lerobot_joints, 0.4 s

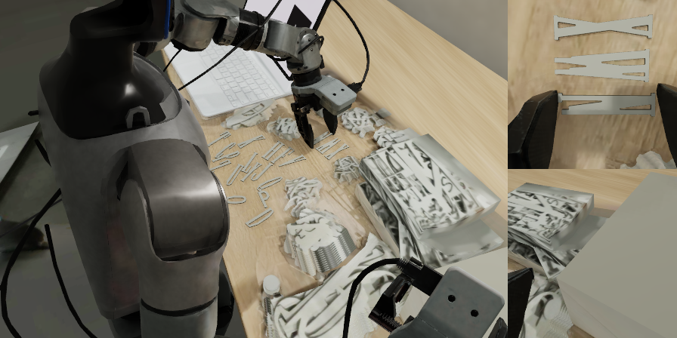R joints 8 -25 -55 -33 19 51 67, 231 -282 171, 88 37 -31, 37 -93 -6, 82. L joints -75 44 -86 44 -37 11 -57, 357 120 12, 8 -42 -90, -98 -18 0, 51. Camera -63 -392 622, 33 60 -73, 88 -48 0
{"right_j1.pos": 8.2, "right_j2.pos": -25.0, "right_j3.pos": -55.1, "right_j4.pos": -33.0, "right_j5.pos": 19.2, "right_j6.pos": 51.3, "right_j7.pos": 67.2, "right_grip.pos": 100, "left_j1.pos": -74.6, "left_j2.pos": 43.5, "left_j3.pos": -85.7, "left_j4.pos": 44.3, "left_j5.pos": -37.0, "left_j6.pos": 11.3, "left_j7.pos": -57.0, "left_grip.pos": 62}

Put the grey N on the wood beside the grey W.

{"right_j1.pos": 8.2, "right_j2.pos": -25.0, "right_j3.pos": -55.1, "right_j4.pos": -33.0, "right_j5.pos": 19.2, "right_j6.pos": 51.3, "right_j7.pos": 67.2, "right_grip.pos": 100, "left_j1.pos": -74.6, "left_j2.pos": 42.8, "left_j3.pos": -85.8, "left_j4.pos": 46.3, "left_j5.pos": -36.6, "left_j6.pos": 10.1, "left_j7.pos": -57.3, "left_grip.pos": 77}
